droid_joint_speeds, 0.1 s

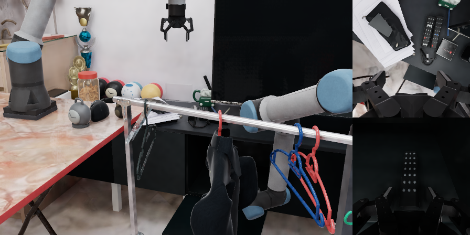R joints -138 26 59 -217 -125 33, 467 -184 265, 79 -5 -61, -7 -100 0, 57. L joints -230 -64 80 -106 -90 -70, 524 175 954, 0 0 -100, 34 -94 0, 85. Camera -1286 -336 1213, 91 26 -32, 27 -96 0

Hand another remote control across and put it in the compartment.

[0.00, 0.00, -0.01, -0.01, 0.00, 0.00, 0.33, 0.00, 0.00, 0.00, 0.00, 0.00, 0.00, 0.00]
